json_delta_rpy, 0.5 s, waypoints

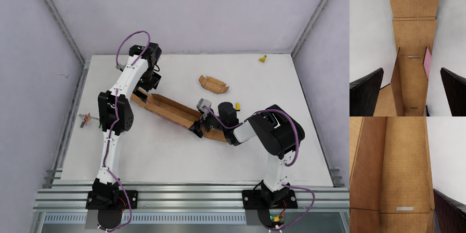R 337 -30 21, 45 83 -35, 88 -48 0, 78. L 444 175 96, 11 27 -96, 88 -48 -3, 84. Camera -167 21 946, 50 4 -87, 0 -100 -4

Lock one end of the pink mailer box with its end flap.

{"right": {"position": {"x": 0.2, "y": 0.0, "z": 0.1}, "rotation": {"roll": 0.0, "pitch": -0.1, "yaw": 0.0}, "grip": 0.86}, "left": {"position": {"x": 2.0, "y": -2.0, "z": -45.7}, "rotation": {"roll": -0.4, "pitch": -0.2, "yaw": -0.1}, "grip": 1.00}}
